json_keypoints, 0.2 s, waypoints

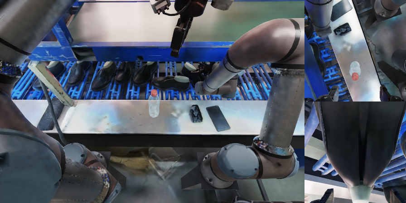R 630 -277 72, 63 51 -59, -63 78 0, 87. L 281 -76 490, 3 10 -99, -94 35 0, 69. Camera -117 -3 774, 56 1 -83, 1 -100 -1
{"right": {"points": [554.3, -338.2, 142.4, 663.5, -319.2, 71.8, 596.3, -235.4, 72.1]}, "left": {"points": [276.6, -88.3, 608.9, 238.7, -60.4, 489.8, 322.5, -91.3, 489.4]}}

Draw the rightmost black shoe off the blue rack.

{"right": {"points": [559.8, -333.7, 141.2, 668.7, -315.9, 69.7, 602.2, -231.6, 70.1]}, "left": {"points": [276.5, -88.2, 609.1, 238.6, -60.4, 489.9, 322.6, -91.4, 489.6]}}
